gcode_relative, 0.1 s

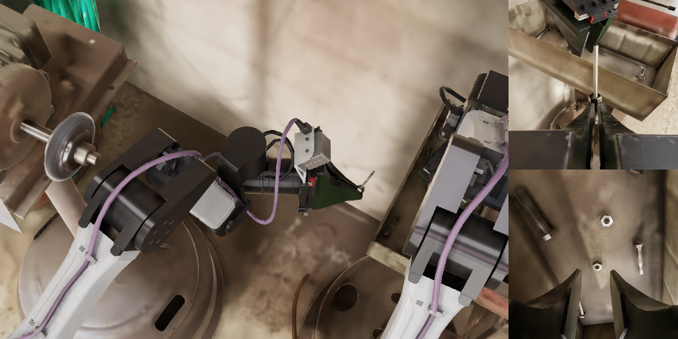R 411 -354 950, 21 -15 -97, -62 -79 -1, 30. L 381 -211 983, 6 -100 0, -99 -6 12, 3. Camera -60 -99 1907, 45 5 -89, 11 -99 0

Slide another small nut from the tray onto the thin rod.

T1 G91 G1 X-0.9 Y0.4 Z-2.7 A0.2 B0.3 C0.0 S30.0
T2 G91 G1 X0.0 Y0.0 Z0.0 A0.0 B0.0 C0.0 S0.0
